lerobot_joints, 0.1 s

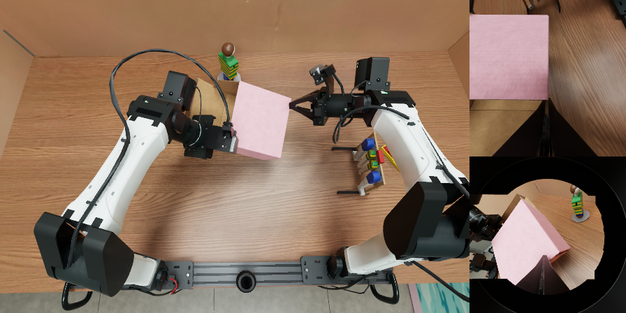R joints -3 102 79 -38 -59 -24, 407 -131 205, 31 84 -44, 71 -51 -48, 0. L joints -16 97 82 -61 32 86, 312 61 175, 5 -57 -82, -95 23 -22, 3. Camera 55 32 784, 35 -1 -94, -3 -100 0
{"right_j1.pos": -3.1, "right_j2.pos": 102.1, "right_j3.pos": 78.9, "right_j4.pos": -38.0, "right_j5.pos": -59.5, "right_j6.pos": -23.9, "right_grip.pos": 0, "left_j1.pos": -16.3, "left_j2.pos": 96.6, "left_j3.pos": 81.8, "left_j4.pos": -61.1, "left_j5.pos": 31.9, "left_j6.pos": 85.9, "left_grip.pos": 3}

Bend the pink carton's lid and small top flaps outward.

{"right_j1.pos": -2.4, "right_j2.pos": 100.1, "right_j3.pos": 79.0, "right_j4.pos": -37.5, "right_j5.pos": -59.4, "right_j6.pos": -23.3, "right_grip.pos": 0, "left_j1.pos": -22.3, "left_j2.pos": 99.1, "left_j3.pos": 91.9, "left_j4.pos": -66.2, "left_j5.pos": 17.7, "left_j6.pos": 88.0, "left_grip.pos": 0}
